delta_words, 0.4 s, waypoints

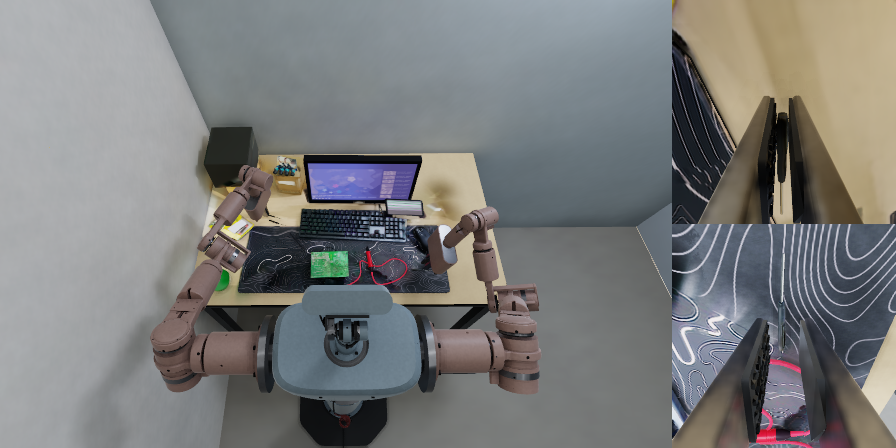R 330 1259 549, -22 98 0, 0 0 -100, 16. L -315 1279 798, 2 99 12, 28 -12 95, 6. Camera 1321, -1 86 50, 100 1 0

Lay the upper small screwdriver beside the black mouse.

R left 8 up 6 away 2 tipaway 0 close 1 L right 6 up 8 near 4 tipaway 0 close 6
